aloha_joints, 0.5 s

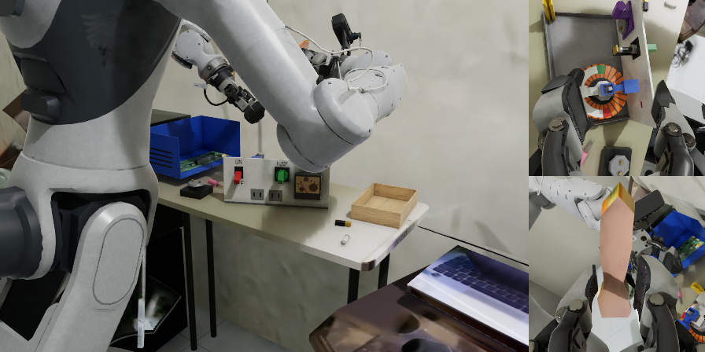R joints -73 -47 80 -99 26 -34 60, 399 -131 348, 19 98 9, 71 -8 -70, 35. L joints -15 -57 36 -97 -13 -17 -9, 400 -21 212, 7 -78 -63, -88 -34 33, 57. Camera -517 -756 445, 75 58 -32, 61 -79 0
[-0.259, -0.997, 0.636, -1.687, -0.232, -0.300, -0.158, 0.47, -1.266, -0.816, 1.392, -1.727, 0.461, -0.590, 1.047, 0.29]

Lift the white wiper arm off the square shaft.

[-0.268, -1.060, 0.699, -1.747, -0.134, -0.021, -0.163, 0.47, -1.266, -0.816, 1.392, -1.727, 0.461, -0.590, 1.047, 0.00]
